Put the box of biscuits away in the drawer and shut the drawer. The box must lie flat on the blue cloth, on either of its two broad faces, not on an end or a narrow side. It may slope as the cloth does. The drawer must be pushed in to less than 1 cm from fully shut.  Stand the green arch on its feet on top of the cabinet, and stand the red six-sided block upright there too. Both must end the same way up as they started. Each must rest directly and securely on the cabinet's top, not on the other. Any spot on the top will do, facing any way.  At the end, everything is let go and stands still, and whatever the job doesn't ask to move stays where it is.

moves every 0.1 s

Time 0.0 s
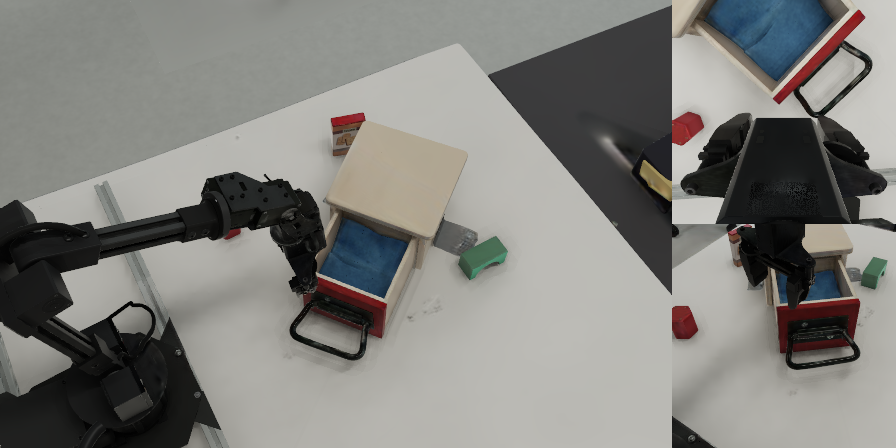C559 R487707366505600508466494594056

R505496501
R507494501
R519494505500499500500
R528498509499499499500
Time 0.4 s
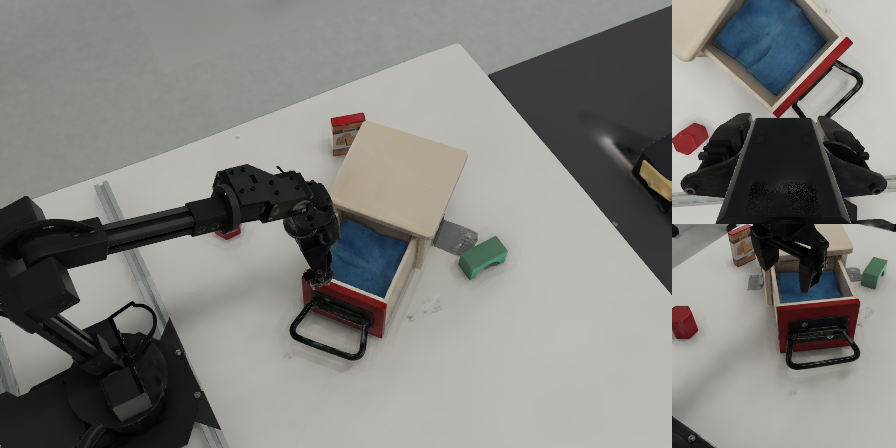C559 R493704367509599510467494594056

R524502509
R525506509500499500500
R529508510500498498500
R532509511501498498500
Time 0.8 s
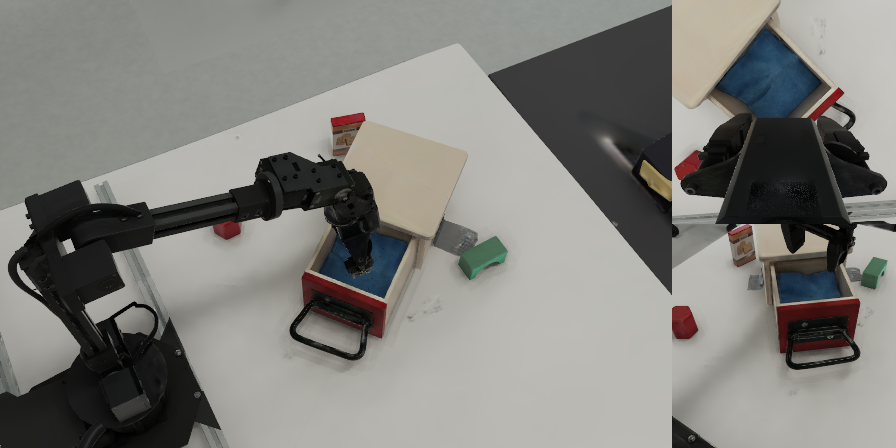C559 R505704371513599510466495594056

R523508509
R523508509500498498500
R528508511501498496500
R533509513501498496500
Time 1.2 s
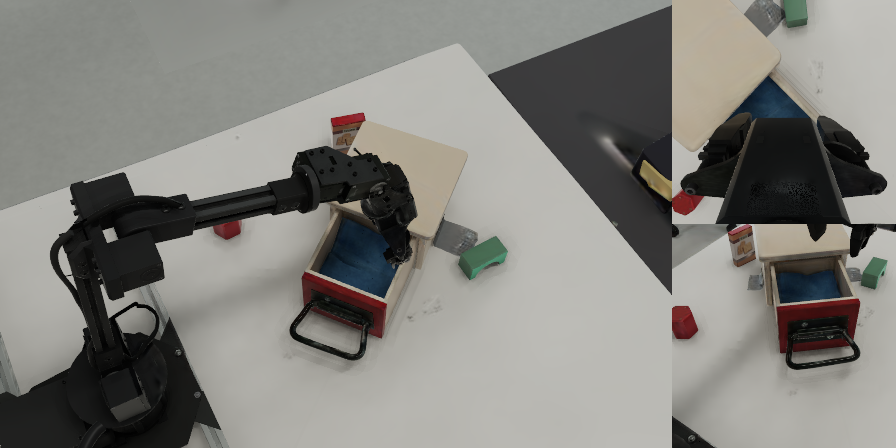C559 R517705375519597513464495593056

R522509508
R523509509501498498500
R528509511501497495500
R534509512501497494500
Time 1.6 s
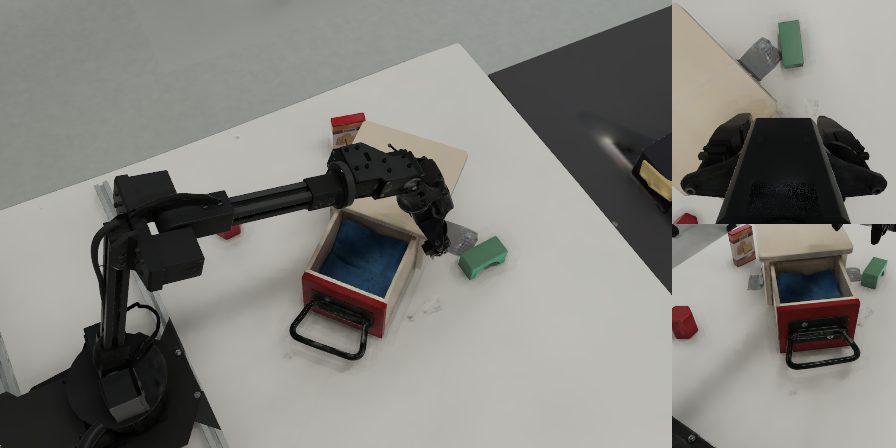C559 R529706378526595515462496592056

R521509509500498498500
R522509508501498497500
R528510511501497495500
R534511512501497494500
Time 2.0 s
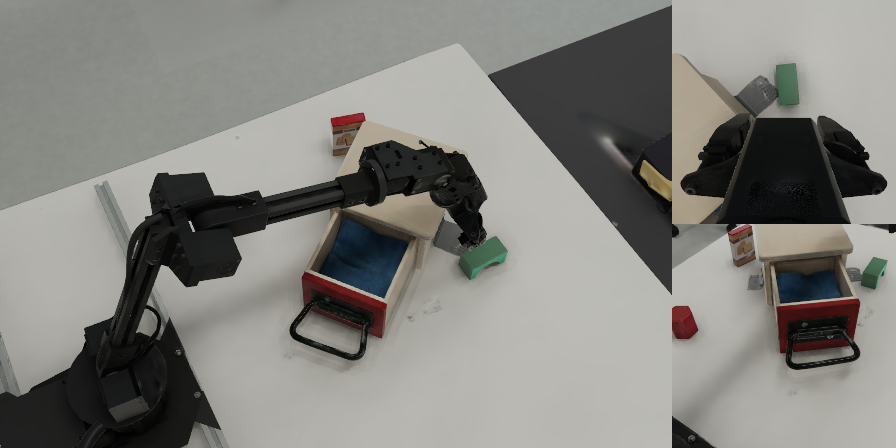C559 R540707382533593518459497591056

R521511508501498497500
R517520507500498499500
R520527509499496498500
R516528508498497500500
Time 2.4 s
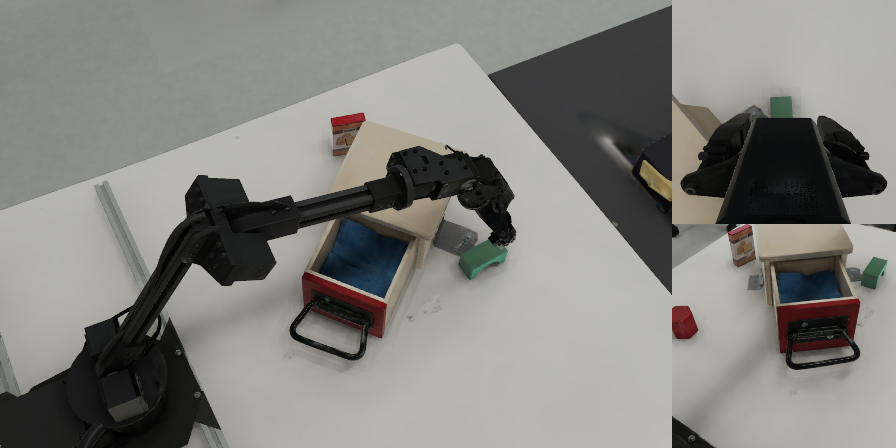C559 R549712384538591519456499590056

R505530504497497503500
R500528502497497504500
R499529501497498504500
R498526502498498504500
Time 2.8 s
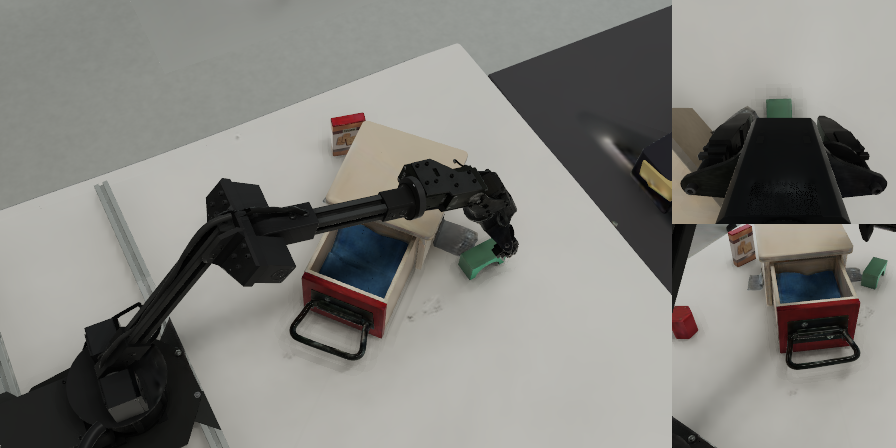C559 R550721385534592517454500589056

R498521502498498503500
R498517502498498503500
R498514502499498502500
R496514502499498503500
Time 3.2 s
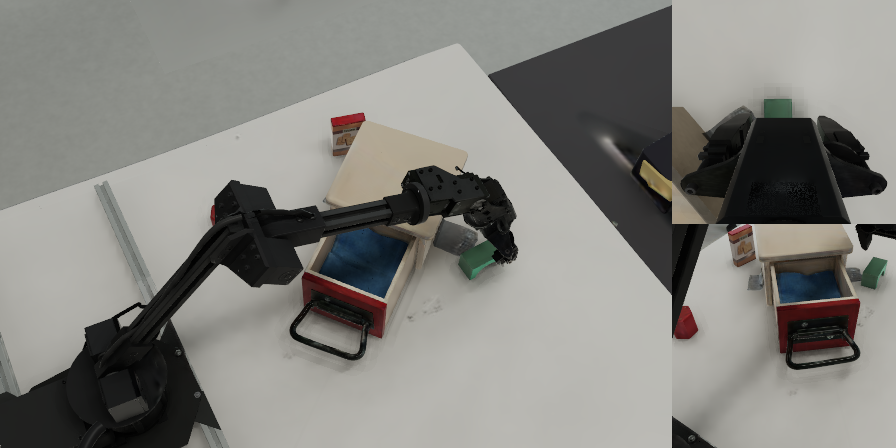C559 R551725385533593517452501588056

R496514502499499503500
R496515501499499503500
R496515501499498503500
R497512501
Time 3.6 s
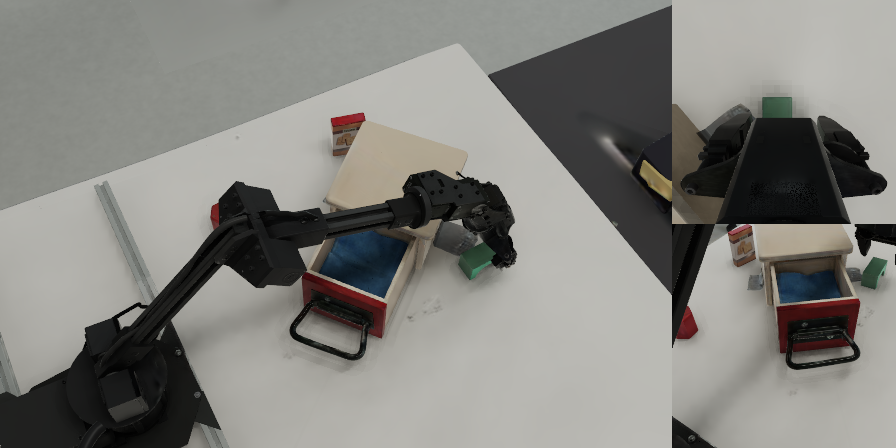C559 R551727384532593516451502587056

R497510502
R497508502
R496507503
R497506502
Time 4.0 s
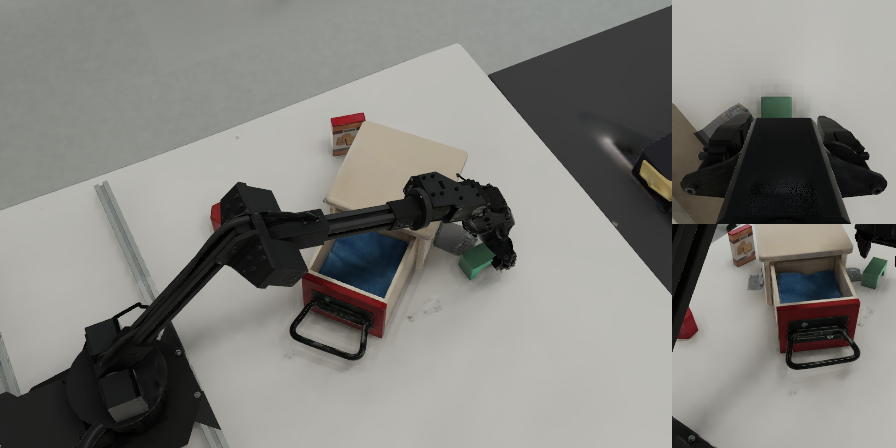C559 R551728384531594516451502587056

R497507502
R497504502
R498502502
R498502501
hold
R496506503
